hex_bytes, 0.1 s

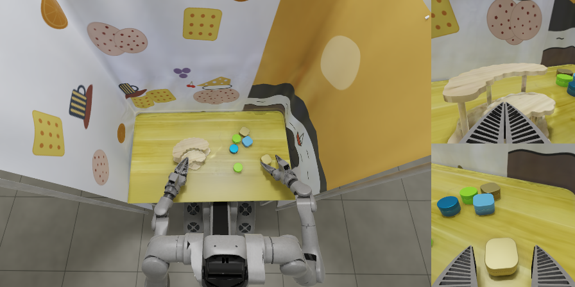R 330 1340 384, -31 64 70, 91 -1 41, 95. L -169 1320 382, 33 26 91, 94 0 -34, 0. Camera 1398, 0 94 34, 100 0 0

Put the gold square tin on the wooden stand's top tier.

7E67F183F8008008003727F9801800800800800FFF
